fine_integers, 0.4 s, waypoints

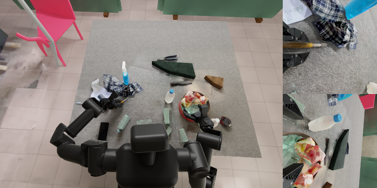R 373 -330 176, 78 23 -58, 27 -96 -1, 108. L 446 213 26, 36 -46 -81, -79 -62 0, 26. Camera -6 12 1238, 41 2 -91, 2 -100 -2
37274,-32970,17610,-26547,-3603,-13570,10800,44608,21317,2553,24837,-12066,7972,2618

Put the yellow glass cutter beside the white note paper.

37274,-32971,17610,-26547,-3602,-13570,10800,44503,22504,2447,25125,-11744,7992,2666
